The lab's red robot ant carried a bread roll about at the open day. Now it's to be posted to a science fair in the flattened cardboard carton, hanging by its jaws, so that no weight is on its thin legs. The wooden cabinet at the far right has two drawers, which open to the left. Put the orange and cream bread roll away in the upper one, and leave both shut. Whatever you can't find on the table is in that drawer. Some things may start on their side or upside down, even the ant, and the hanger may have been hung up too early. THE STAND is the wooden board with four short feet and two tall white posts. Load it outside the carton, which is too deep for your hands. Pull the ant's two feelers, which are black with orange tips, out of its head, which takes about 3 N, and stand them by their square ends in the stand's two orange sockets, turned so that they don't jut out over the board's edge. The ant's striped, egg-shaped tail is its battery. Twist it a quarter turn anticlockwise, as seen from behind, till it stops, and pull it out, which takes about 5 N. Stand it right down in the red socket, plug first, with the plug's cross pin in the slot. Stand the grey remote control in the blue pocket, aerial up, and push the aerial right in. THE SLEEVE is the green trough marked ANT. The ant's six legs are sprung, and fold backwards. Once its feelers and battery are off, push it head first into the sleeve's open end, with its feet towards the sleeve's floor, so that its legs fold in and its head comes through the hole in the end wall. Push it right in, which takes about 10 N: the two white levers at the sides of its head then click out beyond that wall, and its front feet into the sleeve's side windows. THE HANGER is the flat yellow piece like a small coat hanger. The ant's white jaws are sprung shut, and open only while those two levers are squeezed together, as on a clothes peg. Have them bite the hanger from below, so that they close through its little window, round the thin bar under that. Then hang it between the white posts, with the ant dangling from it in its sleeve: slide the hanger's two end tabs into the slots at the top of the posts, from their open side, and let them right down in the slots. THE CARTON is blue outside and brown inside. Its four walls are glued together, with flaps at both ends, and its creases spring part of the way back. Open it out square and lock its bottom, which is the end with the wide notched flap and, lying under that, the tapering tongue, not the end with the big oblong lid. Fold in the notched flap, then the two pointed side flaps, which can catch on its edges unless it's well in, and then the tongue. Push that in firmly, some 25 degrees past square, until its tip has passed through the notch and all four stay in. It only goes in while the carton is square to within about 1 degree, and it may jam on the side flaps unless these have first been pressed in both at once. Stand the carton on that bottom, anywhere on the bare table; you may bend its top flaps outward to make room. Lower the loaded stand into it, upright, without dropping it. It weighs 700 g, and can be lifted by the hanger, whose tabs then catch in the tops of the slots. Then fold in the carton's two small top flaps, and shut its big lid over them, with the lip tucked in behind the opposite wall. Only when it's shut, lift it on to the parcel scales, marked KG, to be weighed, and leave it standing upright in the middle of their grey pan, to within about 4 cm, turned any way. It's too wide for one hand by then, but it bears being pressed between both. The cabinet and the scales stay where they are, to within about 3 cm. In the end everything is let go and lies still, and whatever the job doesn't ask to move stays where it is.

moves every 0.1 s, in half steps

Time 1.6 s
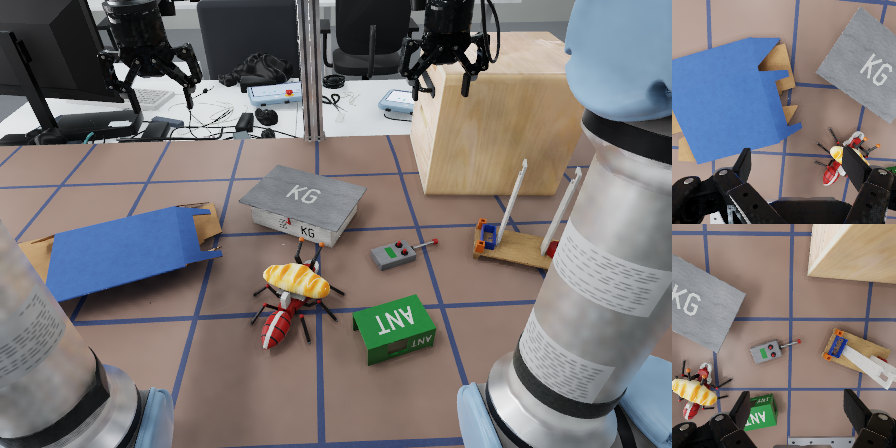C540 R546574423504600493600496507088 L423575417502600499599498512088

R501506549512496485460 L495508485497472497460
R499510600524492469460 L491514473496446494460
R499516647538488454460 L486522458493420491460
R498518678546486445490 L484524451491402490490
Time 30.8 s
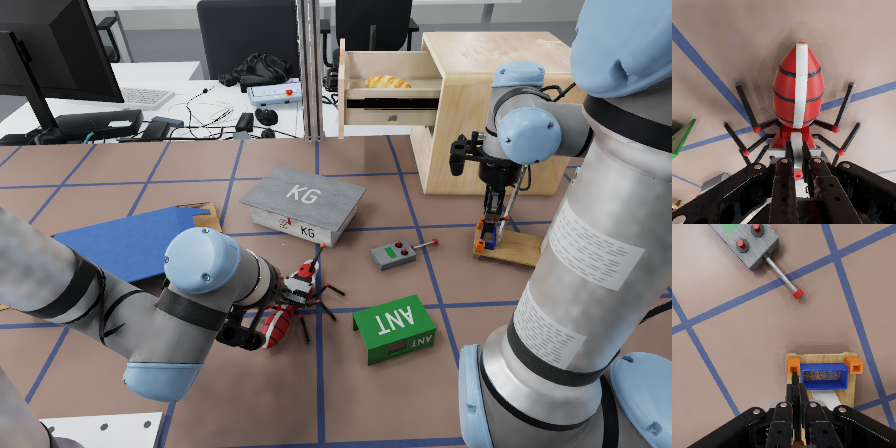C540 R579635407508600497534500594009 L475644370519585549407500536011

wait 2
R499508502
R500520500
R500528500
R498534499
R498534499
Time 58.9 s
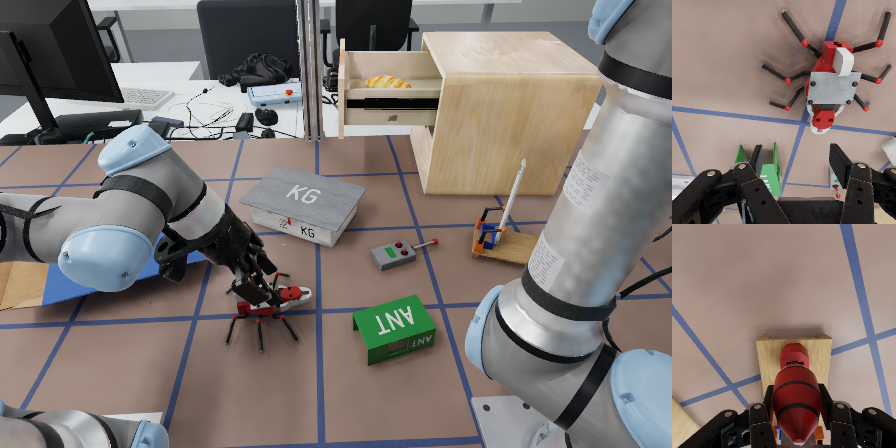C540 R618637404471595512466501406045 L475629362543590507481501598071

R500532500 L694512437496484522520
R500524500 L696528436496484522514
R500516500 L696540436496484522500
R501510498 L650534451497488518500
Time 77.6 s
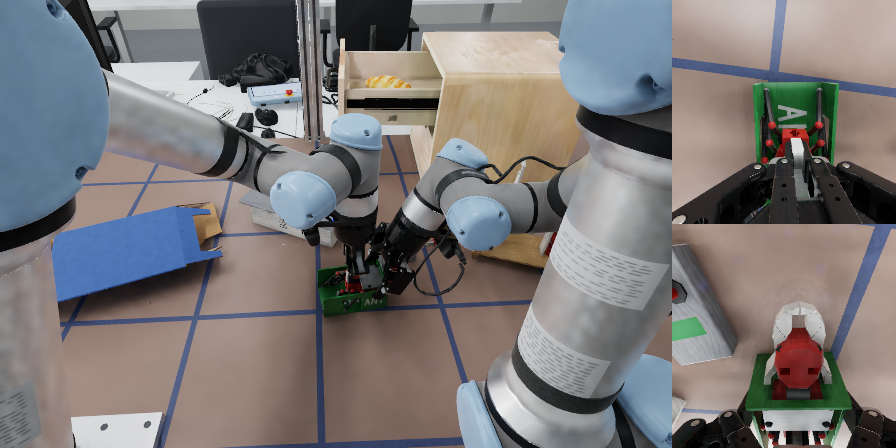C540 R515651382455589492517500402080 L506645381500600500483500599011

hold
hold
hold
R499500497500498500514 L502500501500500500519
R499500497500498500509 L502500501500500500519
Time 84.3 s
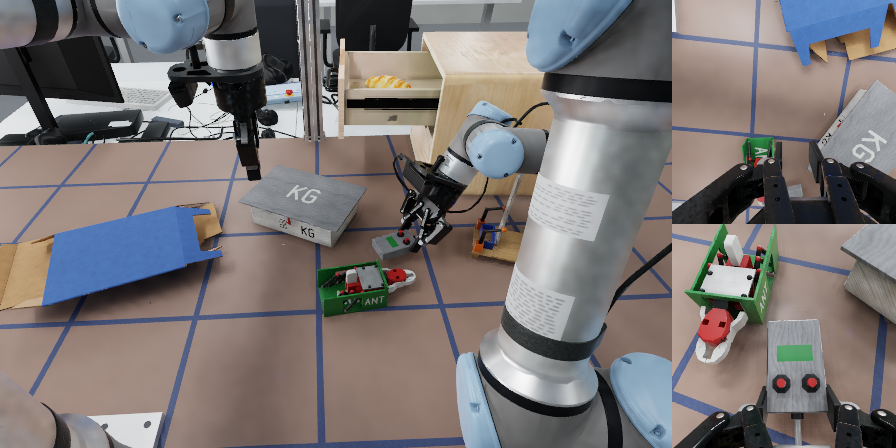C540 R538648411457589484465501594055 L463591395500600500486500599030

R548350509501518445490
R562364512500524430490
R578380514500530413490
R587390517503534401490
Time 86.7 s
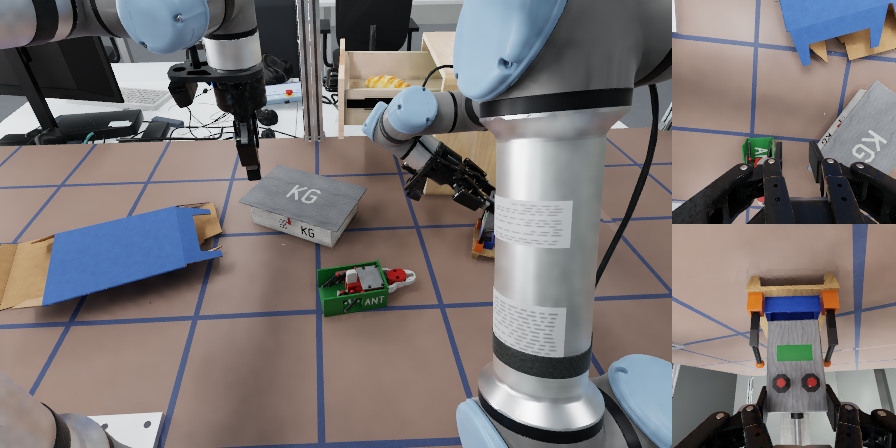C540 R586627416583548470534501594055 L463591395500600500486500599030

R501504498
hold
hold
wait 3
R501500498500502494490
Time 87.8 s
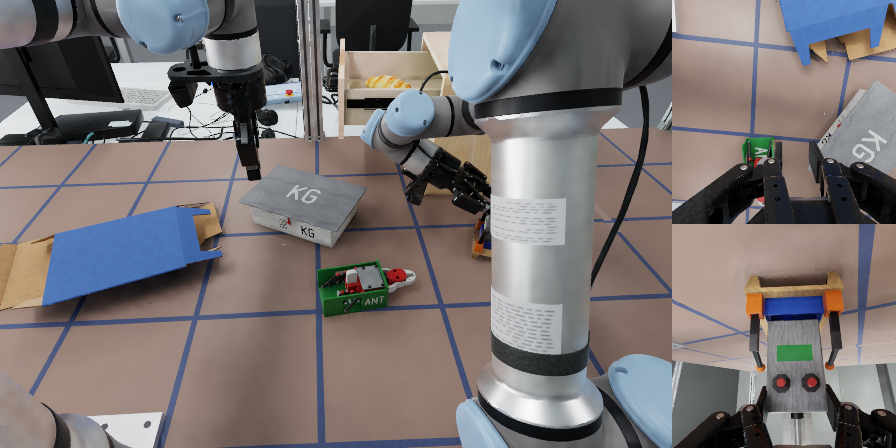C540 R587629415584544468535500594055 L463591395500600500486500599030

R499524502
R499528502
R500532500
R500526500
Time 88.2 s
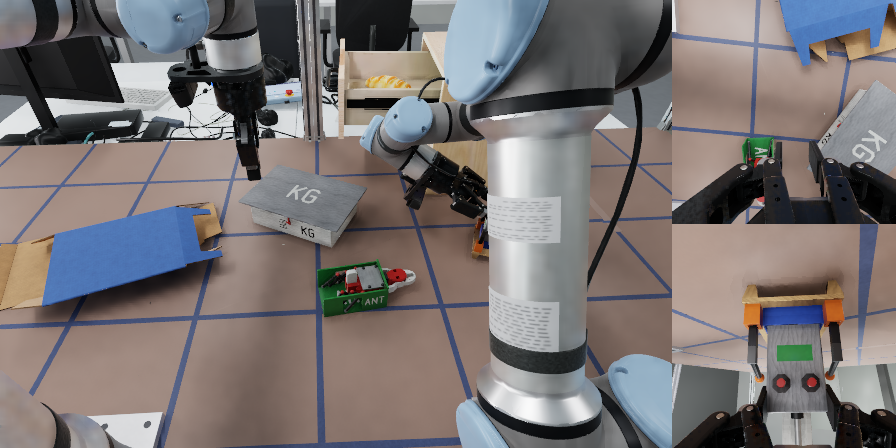C540 R587631415584543469535499594055 L463591395500600500486500599030

R498518499
R498512499
R498506499
hold
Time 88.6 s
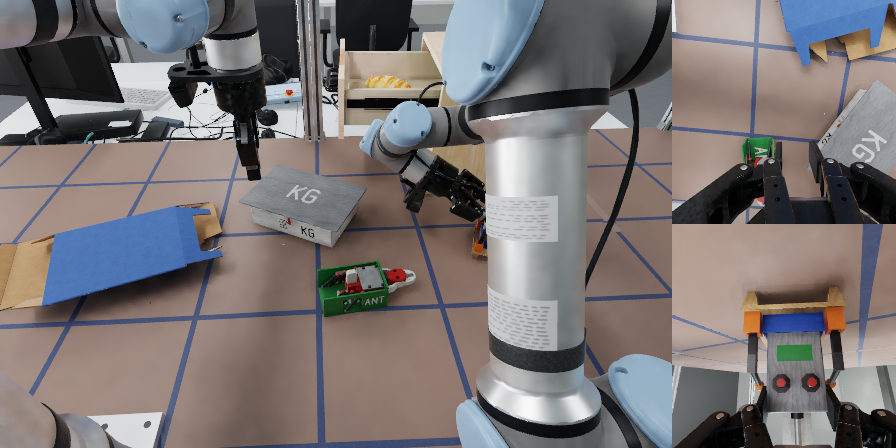C540 R587633415585543469535499594055 L463591395500600500486500599030

hold
hold
hold
R500500500500500500514
R500500500500500500513
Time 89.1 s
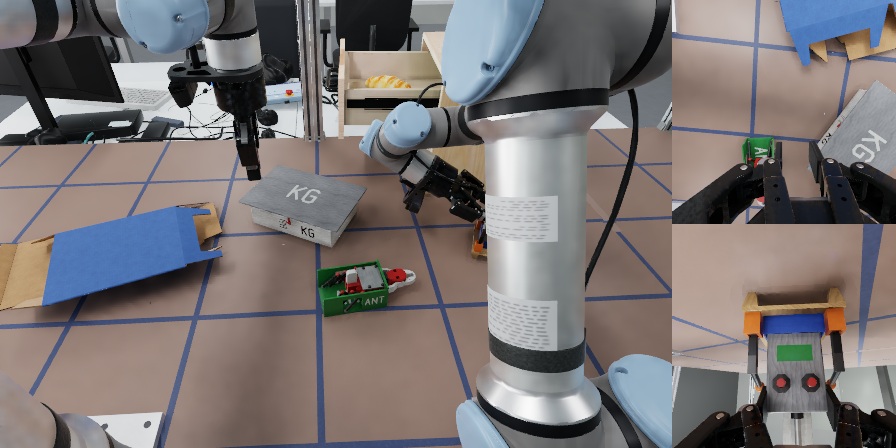C540 R586633415585543469535499594055 L463591395500600500486500599030

R500500500500500500513
R500500500500500500513
R460480515500500500513
R418460531
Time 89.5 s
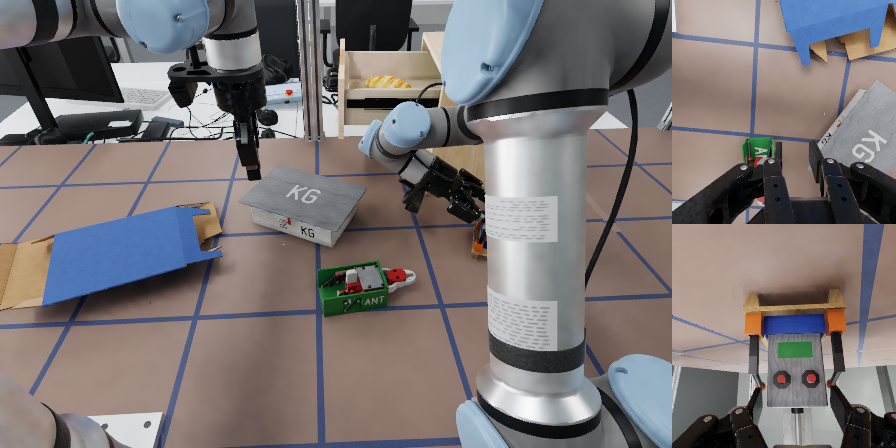C540 R586633415585543469535499594068 L463591395500600500486500599030

R408438536506500517460
R410424535512500532460
R443416522520500556460
R472408511528498574490
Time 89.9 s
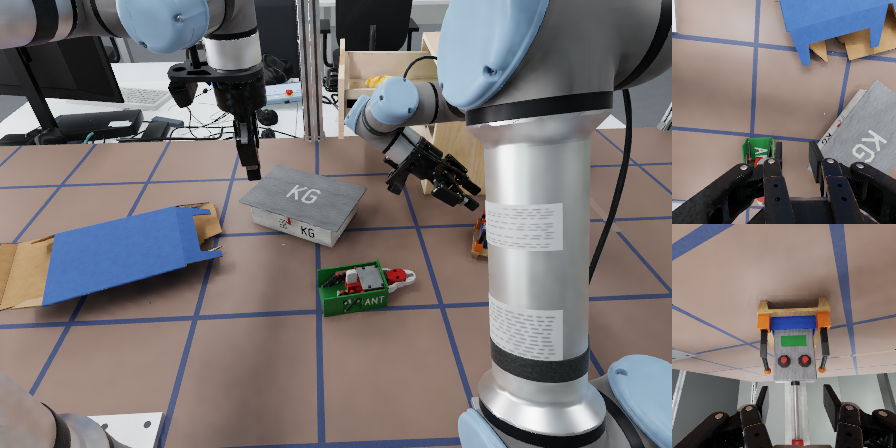C540 R575625419579554470535500594049 L463591395500600500486500599030

R497406503533498589460
R514406497537496597460
R526414493536496592472
R535422492534496585471
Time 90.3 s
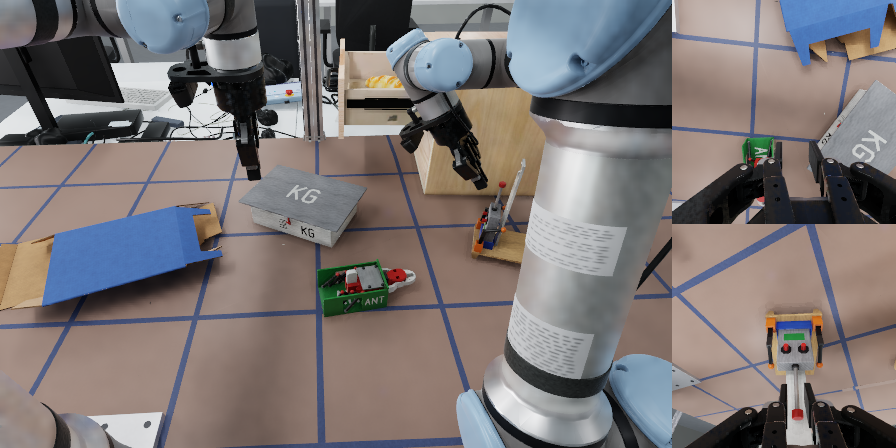C540 R576615419552583479535501594013 L463591395500600500486500599030

R548448486526496563480
R560472482517496540494
R551488485511498523500
R536496488507498511500
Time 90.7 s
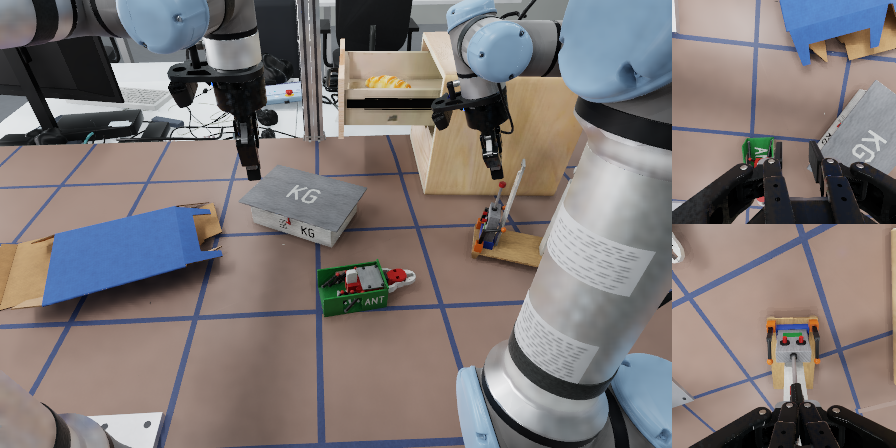C540 R581611417534593487534501594000 L463591395500600500486500599030

R522498493
R512498496
R507498498
R504496500
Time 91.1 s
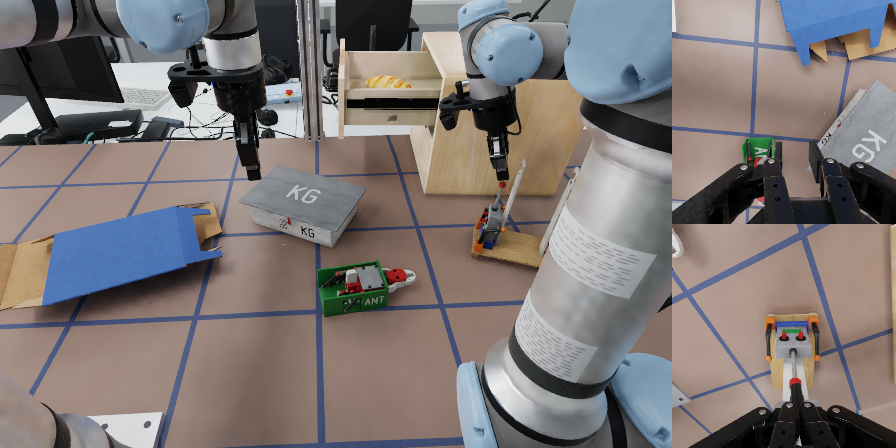C540 R584611416532594488533500594000 L463591395500600500486500599030

R503496499
hold
hold
hold
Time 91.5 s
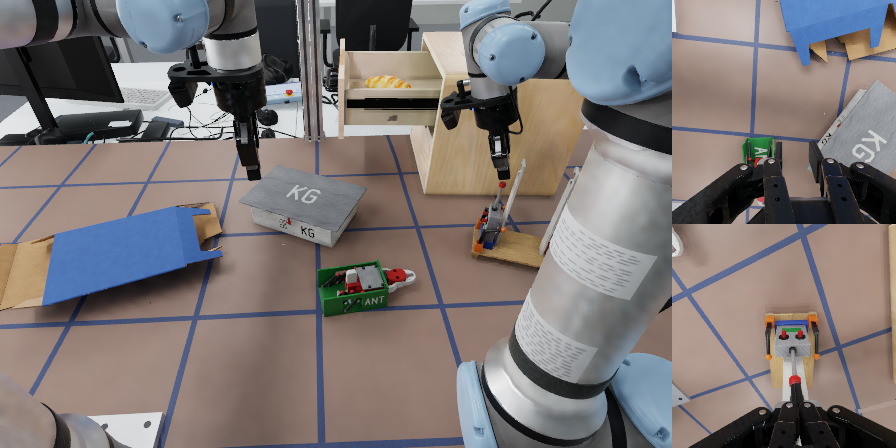C540 R584610416532594489534500594000 L463591395500600500486500599030

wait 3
R499520502
R499536502
R499554502
R500566500
R500572500
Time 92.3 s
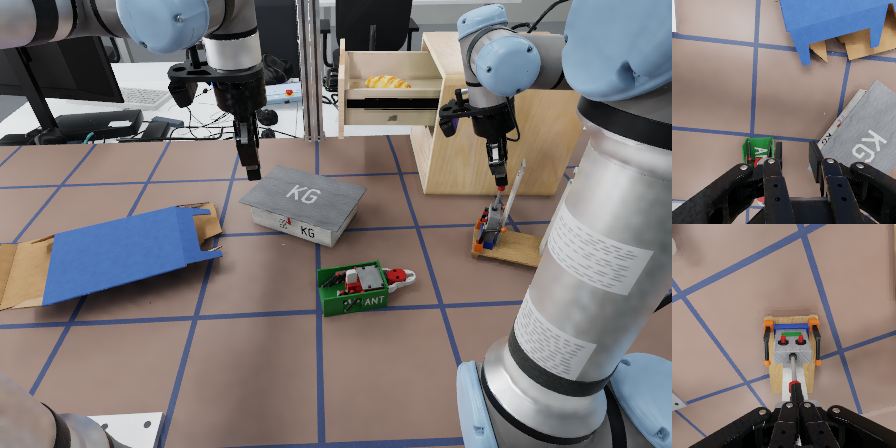C540 R584614416532594489534500594000 L463591395500600500486500599030

R500576500
R500566500
R500556500
R500544500
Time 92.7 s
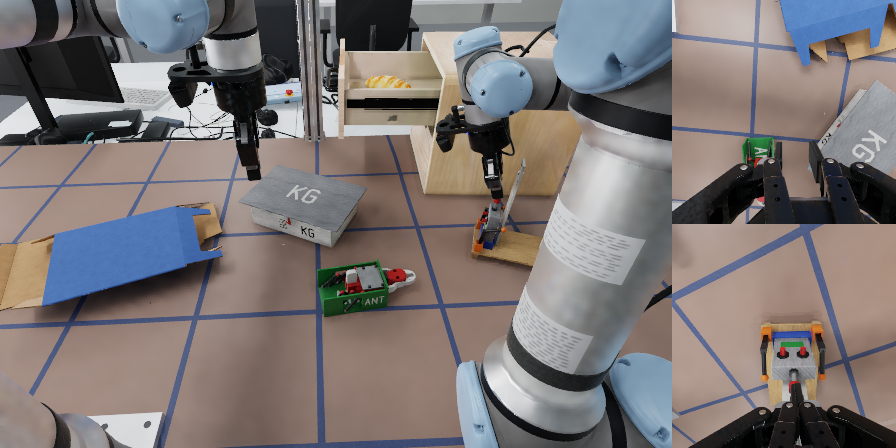C540 R584623416532594489534500594000 L463591395500600500486500599030

R500536500
R501526498
R501518498
R501510498
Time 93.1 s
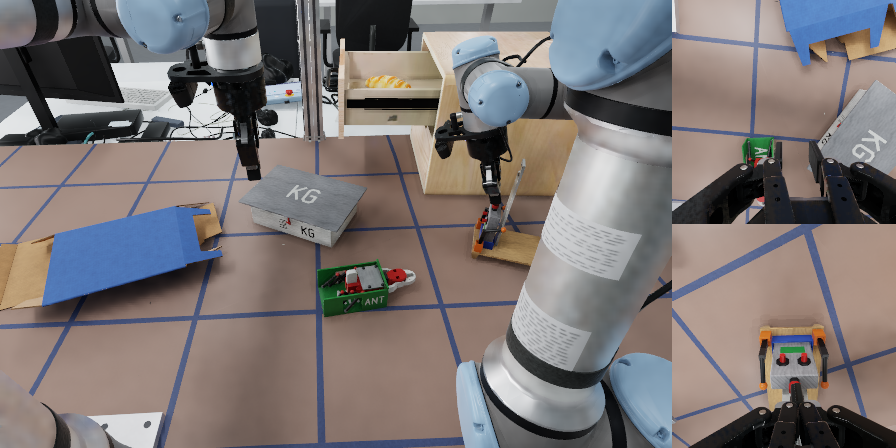C540 R584626416532594489534500594000 L463591395500600500486500599030

R500506500
R501506498
R501506498
R501506498
R501506498
R501506498
R501506498
R501506498
R501506498
R501506498
R483460505
R464414510
R449366517
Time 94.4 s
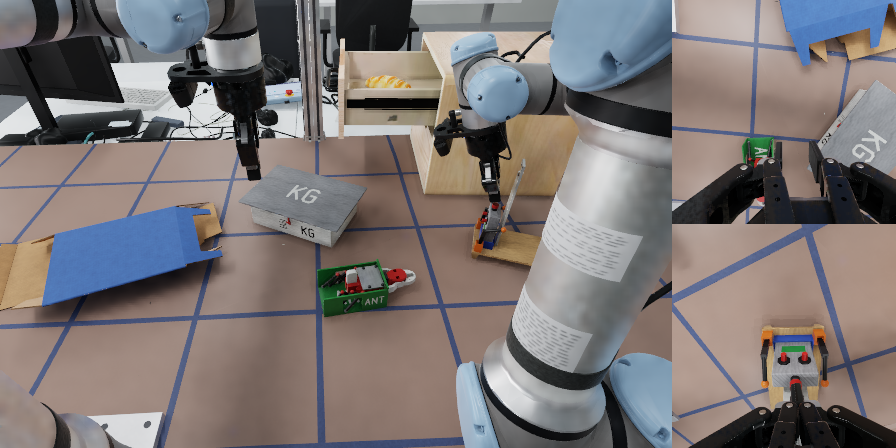C540 R583625416532594488534500594000 L463591395500600500486500599030

R440332523
R439316526
R440310529
R437322554504502508526
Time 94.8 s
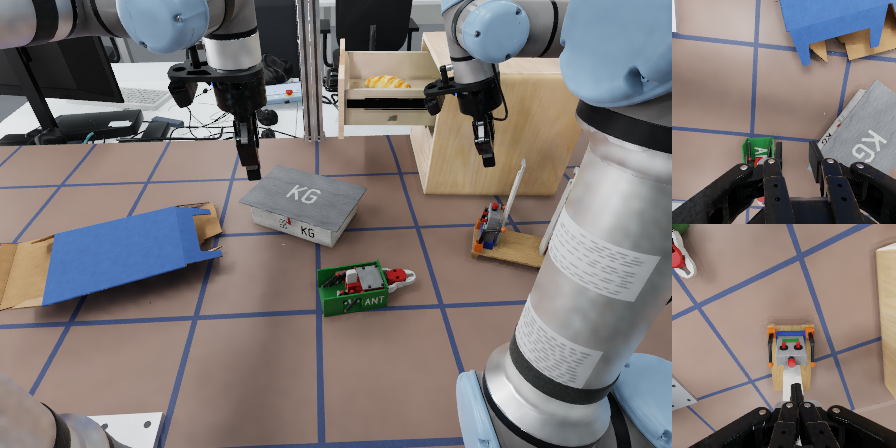C540 R575602420532594488534500594000 L463591395500600500486500599030

R435336578508502514526
R433354607514504520526
R431370630518504526526
R427382646519504528514
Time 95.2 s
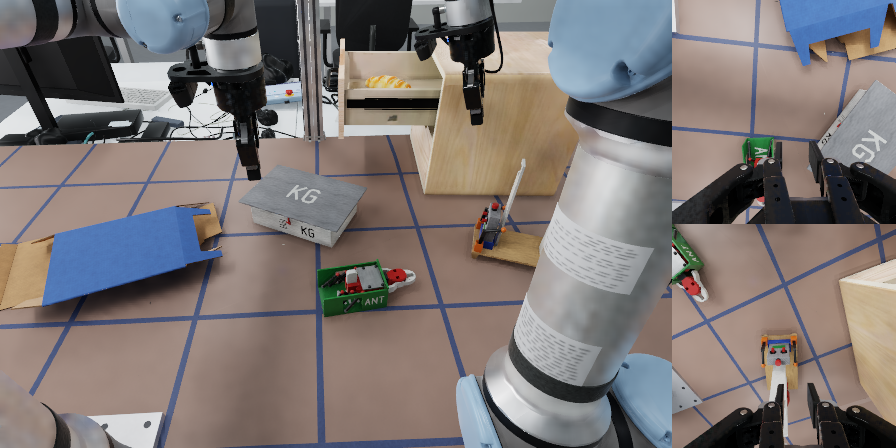C540 R567583431525597493535498594026 L463591395500600500486500599030

R426390654521504529500
R425410662522504532500
R424426666522504532500
R422456670524504532500
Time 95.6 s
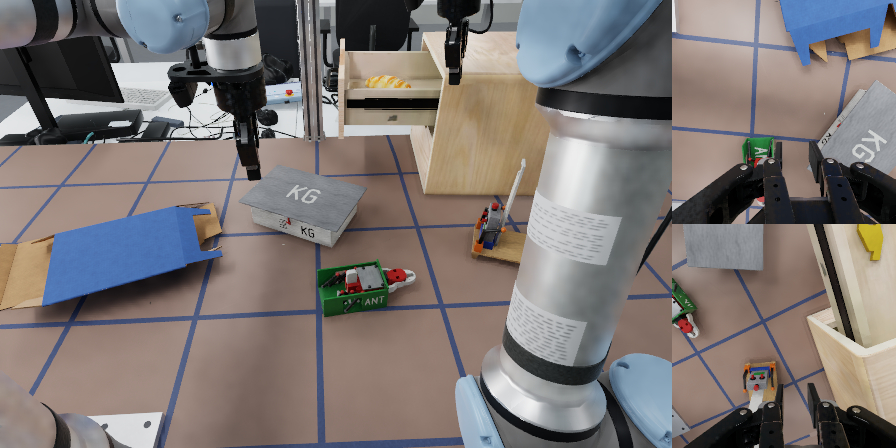C540 R558572450512599501537494593026 L463591395500600500486500599030

R421478673524504534500
R421506680525506535500
R419526683525506535500
R419542685525506535500
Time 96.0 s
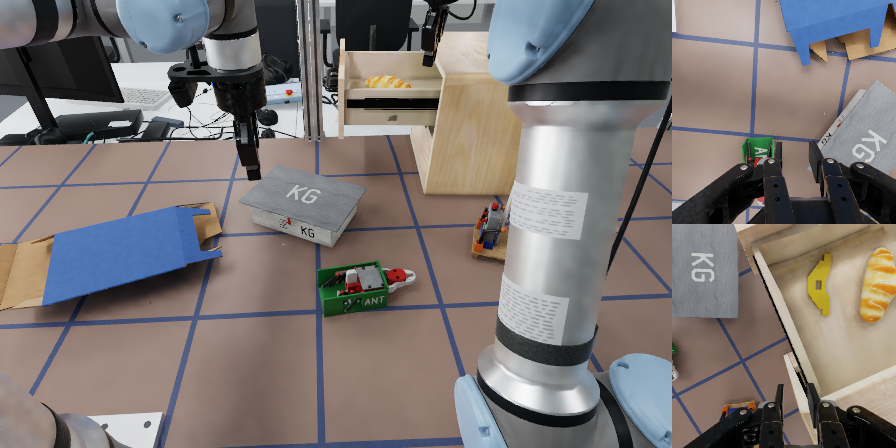C540 R549571471498599512540490591026 L463591395500600500486500599030

R419550685525506535500
R439542642520504527500
R458530597515502518500
R477518556508502512500
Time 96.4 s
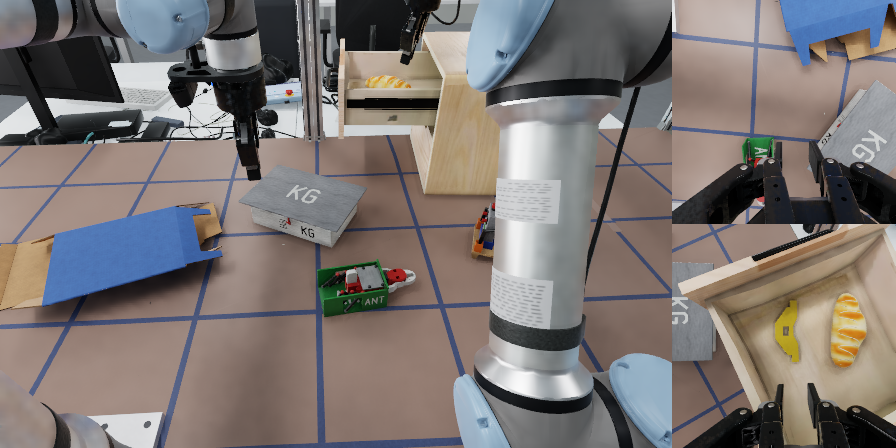C540 R541576489487597520543487589026 L463591395500600500486500599030

R489510530504500506500
R496506516
R499504508
R500504504
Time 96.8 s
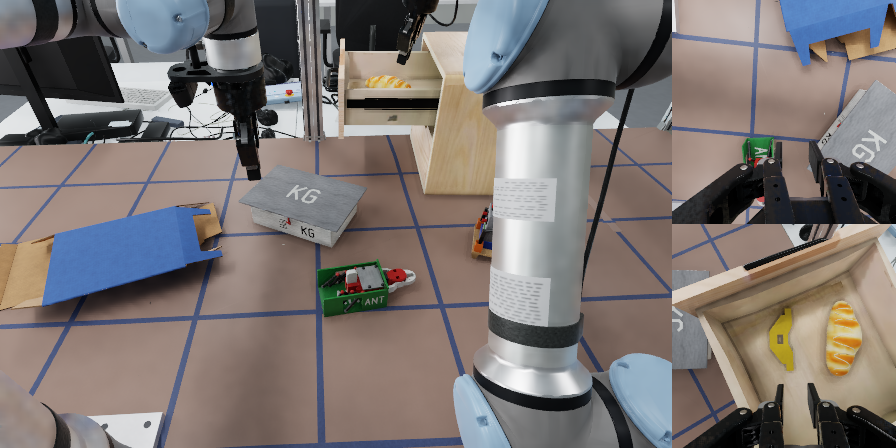C540 R540577492485597522544487589026 L463591395500600500486500599030

hold
hold
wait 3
R500544504488500498500
R498590510475500493500
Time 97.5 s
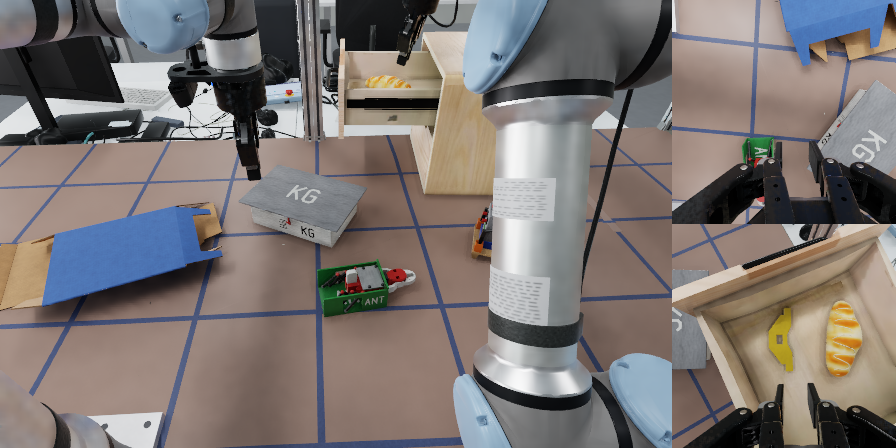C540 R540578492485597520543488589026 L463591395500600500486500599030

R499624515469500493500
R496642516467500492500
R496634511474500495500
R497620508482500496500
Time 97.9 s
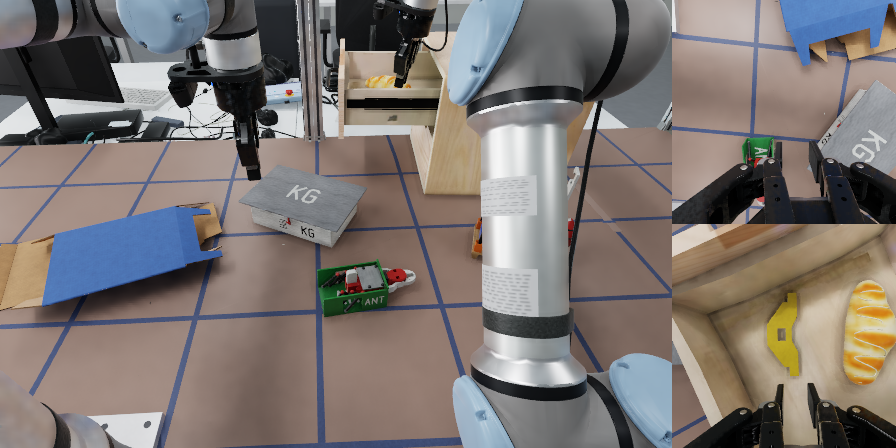C540 R540594494488599508543498590026 L463591395500600500486500599030

R499598504491500497500
R497580501
R498558499
R498538499
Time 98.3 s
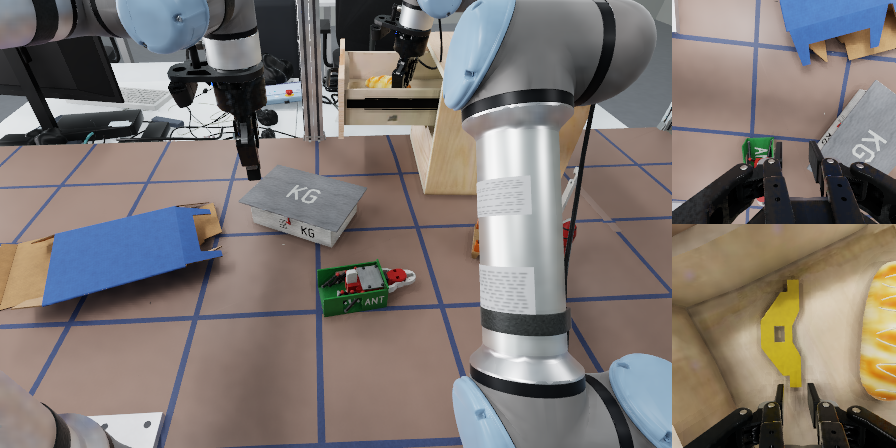C540 R540604494489599505543500590026 L463591395500600500486500599030

R498522499
R498512499
R498506499500500500474
R498504499500500500474
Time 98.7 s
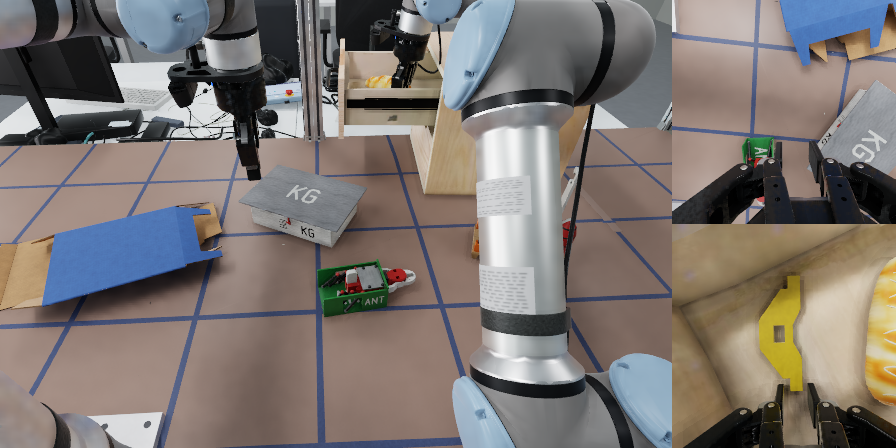C540 R540606494489599505543500590026 L463591395500600500486500599030

R498500499499500502474
hold
R500496500499500502486
R498492499500500500488
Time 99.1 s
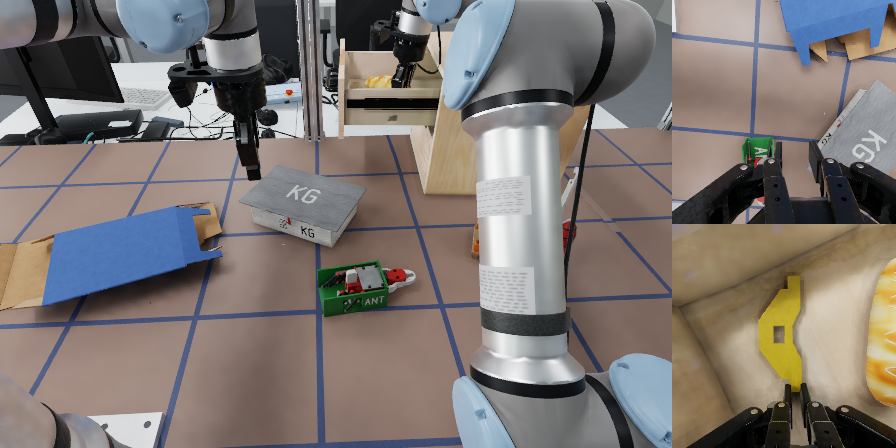C540 R540606494489599505543500590012 L463591395500600500486500599030

R498492499500500500488
R500492500500500500488
R500494500
R500494500
R500494500
R500494500
R500494500
R502494501
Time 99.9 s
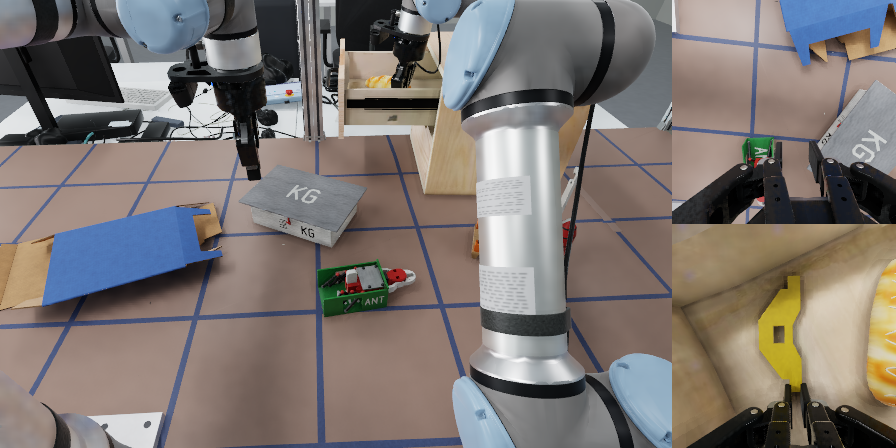C540 R539606494489599505543500590012 L463591395500600500486500599030

R500496500
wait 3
R501448498508500503490 L503492510485474494500
R502396494515498506490 L506482519471448487500
R503350491521498506490 L508474531456424480500
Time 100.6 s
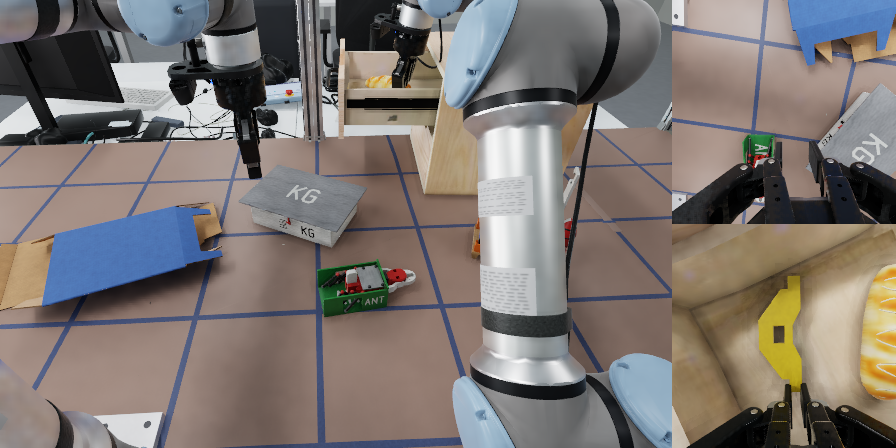C540 R539602494489599506543499590012 L463591395501600497481503598030

R504320489525498507490 L510470538445410475500
R494326470522498510490 L511466540440402473500
R485336454518496515490 L509464544438398473500
R463378416506492524490 L511462545436396472500
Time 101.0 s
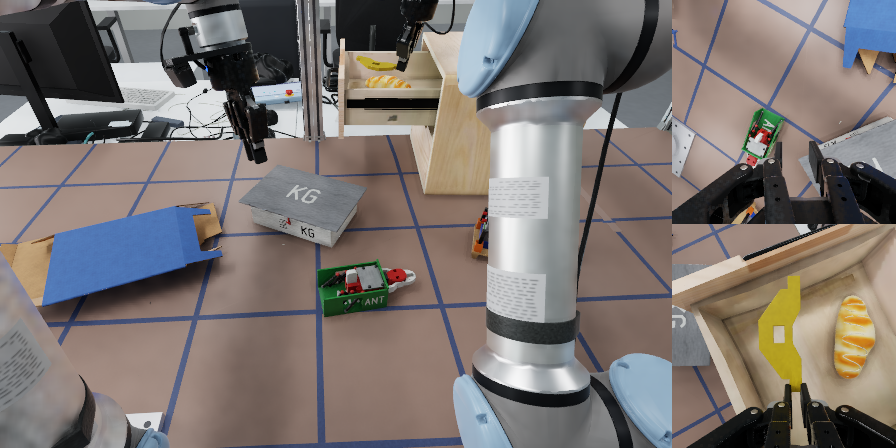C540 R539579491484597517542491590012 L465587400519595476445531577030

R447416384497486531490 L510462547436394472500
R429454352487482536490 L512462549436394472500
R417480333481480540490 L512462549436394472500
R409496319478478543490 L511462551436394472500
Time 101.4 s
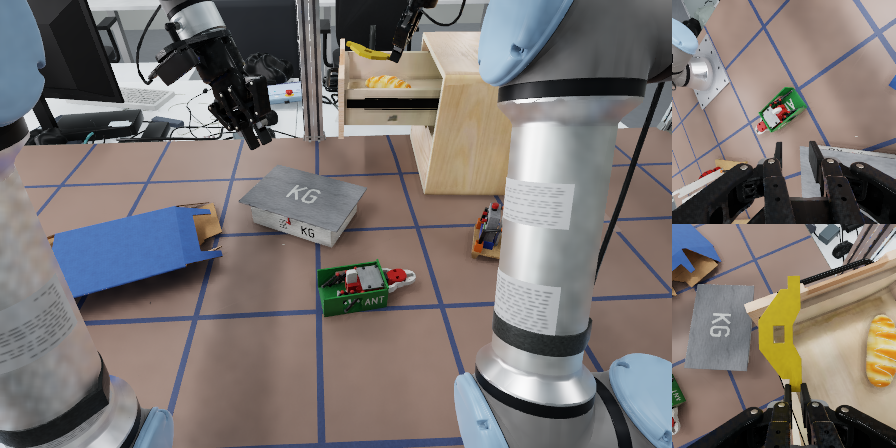C540 R531571475470595512537500593012 L466582405544583466424554536030

R406504311475478544490 L508462552434394471500
R404508309473476545490 L508462552434394471500
R403510306473476545490 L508462554434396471500
R404516309473476545490 L506472541451420477500
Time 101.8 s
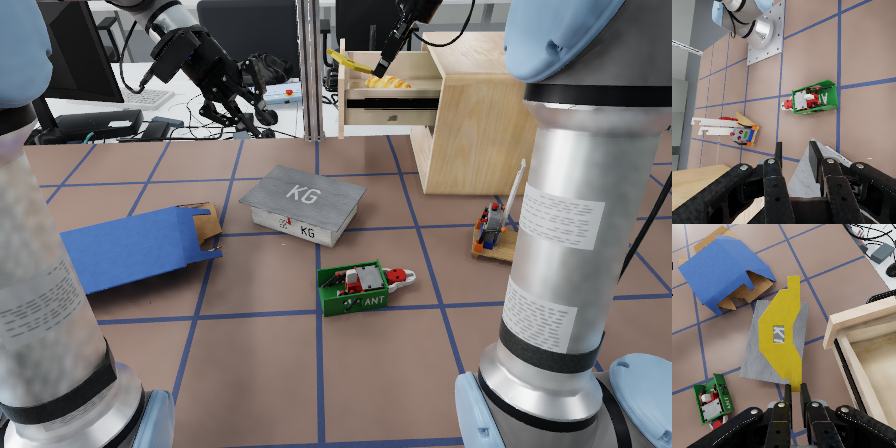C540 R521572455455589500527514595012 L467578411565570469425566491030

R406522311473478545490 L502480529465446485500
R410544322473478543490 L501488515480470490500
R412564329476480542490 L499494508491484495500
R419592340477480538490 L500496504496492499500
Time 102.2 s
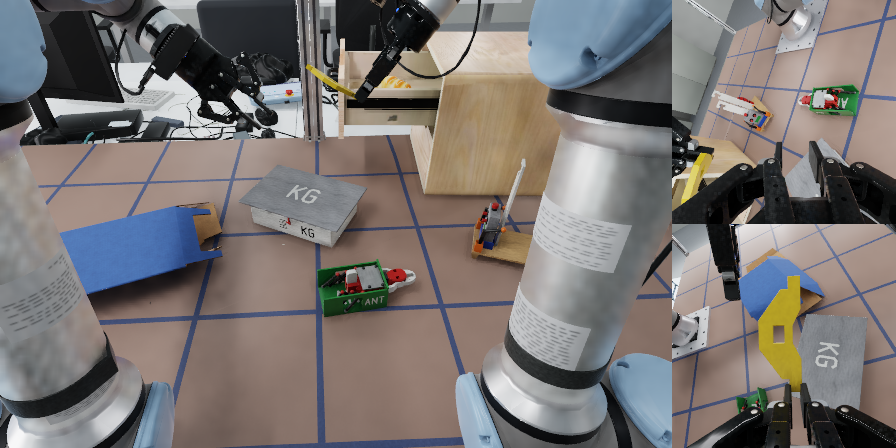C540 R510575433440578485514529595012 L468576414575561475434567466030

R422614347478482537490 L499498502
R427628351479482535490
R428638356479482535490
R447606391484488526490
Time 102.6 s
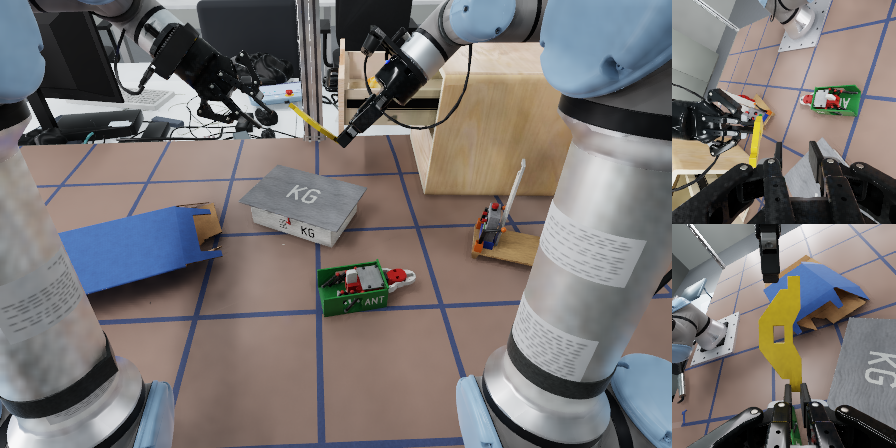C540 R500591413429565472500539592012 L468575414576561476435567464030

R464574425489492517490
R478542456494496511490
R489522477498498506490
R493512489
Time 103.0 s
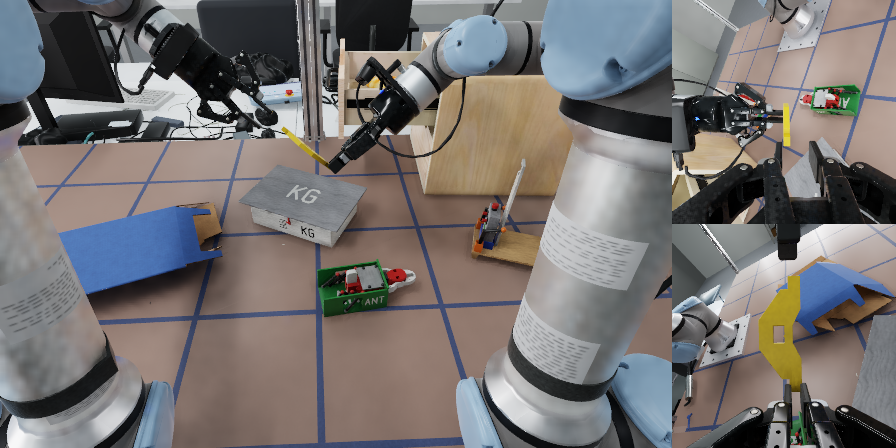C540 R497597406427560468496542591012 L468576414576561476435567464030

R496506494
R499504497
hold
hold
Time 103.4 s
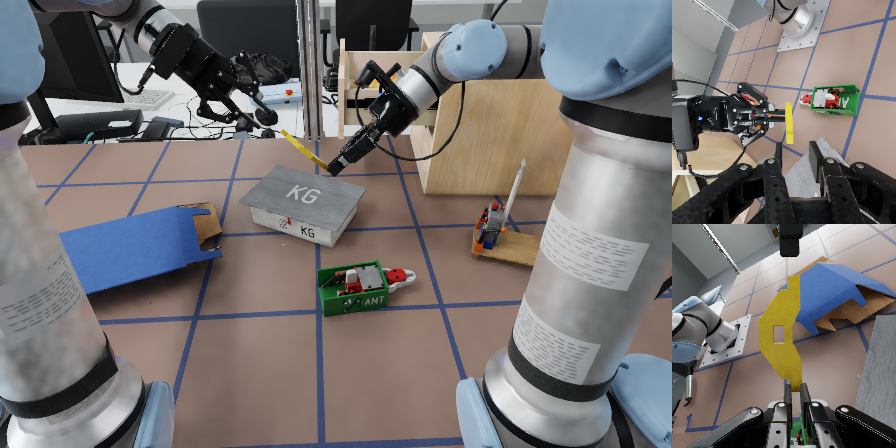C540 R496598405426560468495542591012 L468576414576561476435567465030

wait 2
L536524490498502499500
L571548481
L583558477
L584560476
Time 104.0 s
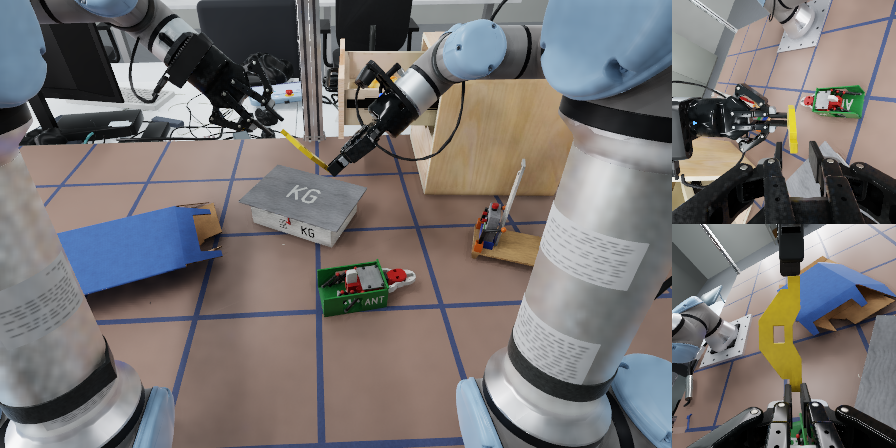C540 R496598405426560468495542591012 L472579413575561475435567465030

L560544482
L539530487
L522518493
L510510495
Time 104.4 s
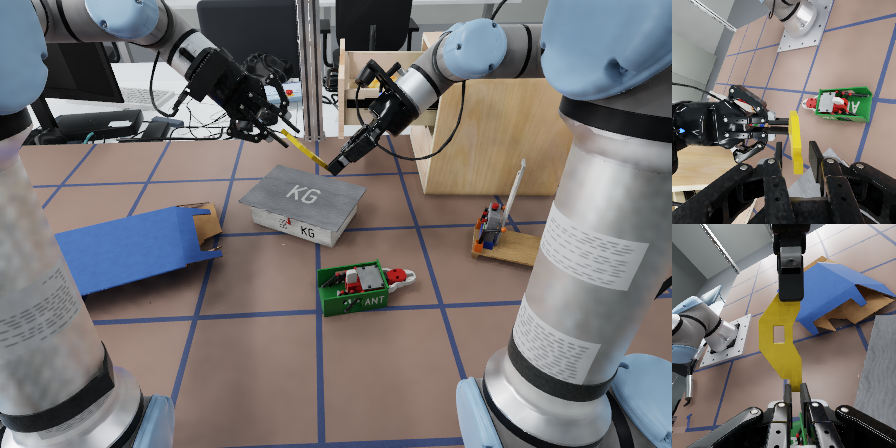C540 R496598405426560468495542591012 L480584411575561475434567465030

L505506498498500499470
L503502499498500499470
L501502498498500499470
hold
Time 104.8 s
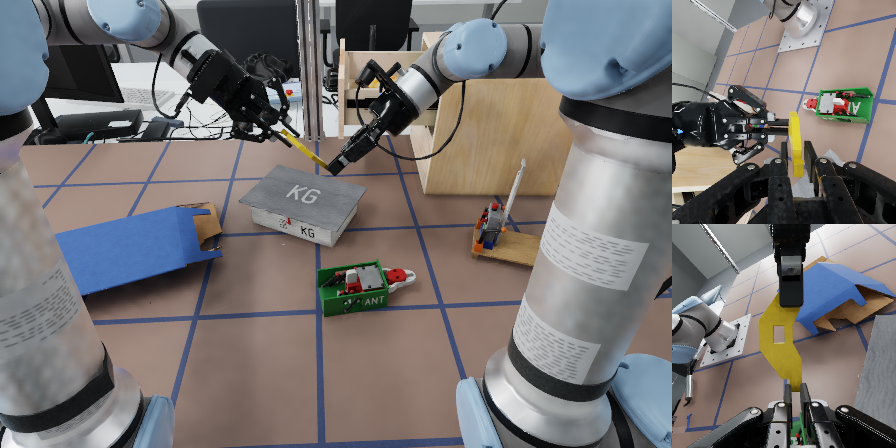C540 R496598405426560468495542591012 L480584411576560475435567465020

L498500499500500500480
L498500499500500500491
L498500499500500500491
R498500499500500500518 L498500499500500500491
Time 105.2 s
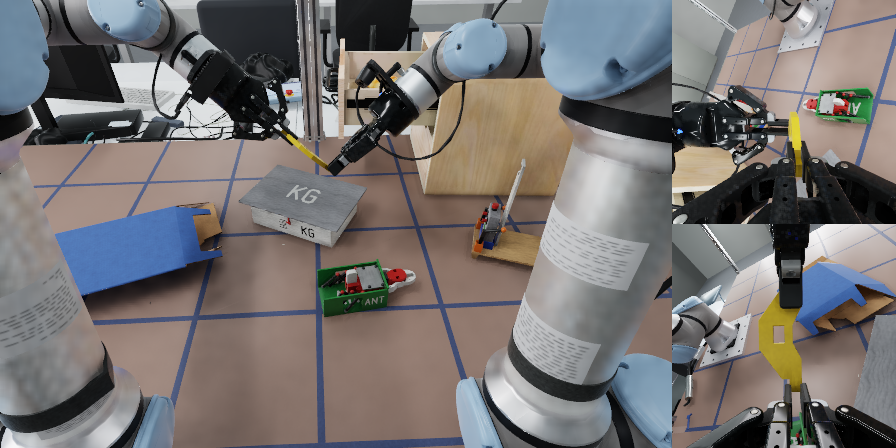C540 R496598405426560468495542591012 L480584411576560474435567465009

R498500499500500500518
R498500499500500500518
R500500500500500500518
R531474514498500499513
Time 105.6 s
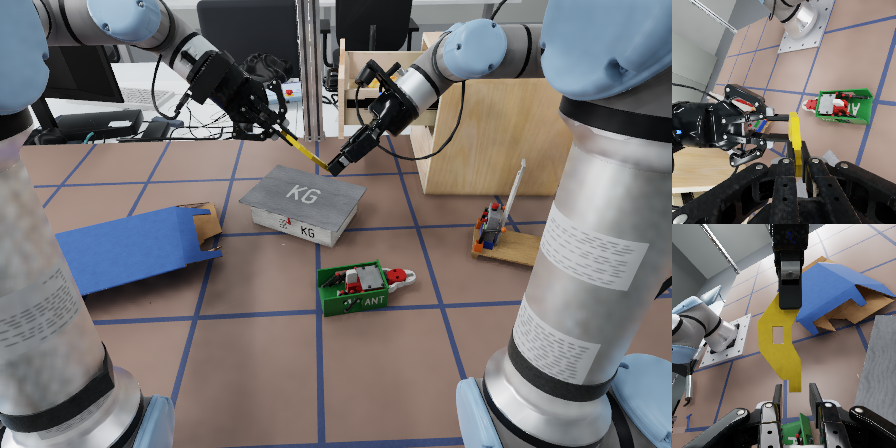C540 R496598405426560468495542591030 L480584410576560474435567465009

R564446528
R563426538500498496500 L499498502473478509491
R553416541499496491500 L499498502446456518491
R518414539500494489500 L499498502422436527491
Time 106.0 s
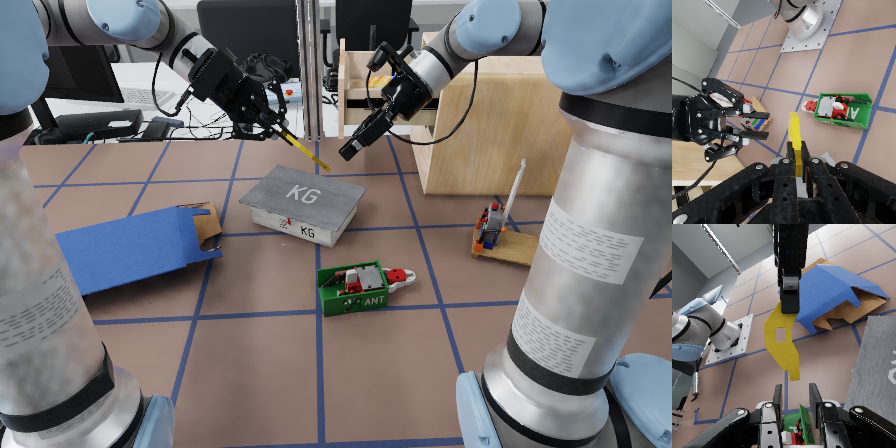C540 R502590409427561467495543590030 L480584410576560474436561454009

R487418534501494485500 L499498502405422531491
R465420530499492485500 L499498502396414534491
R449422528500492483500 L500498500391412536491
R458442521500494487500 L500500500388410537491
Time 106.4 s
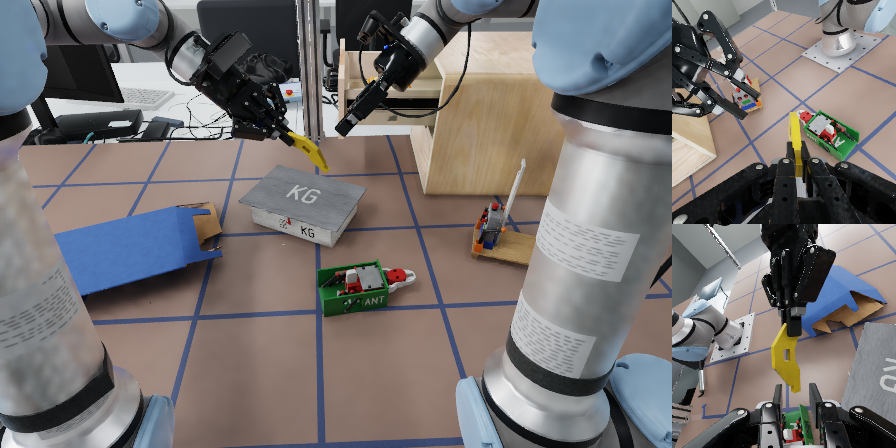C540 R499581413432565465495543590030 L480584411576560475452525416009

R469460514501496492500 L500500500388410537491
R483478506 L500498500388410537491
R492490504 L500498500388410537491
R497496501 L502498501415430528491
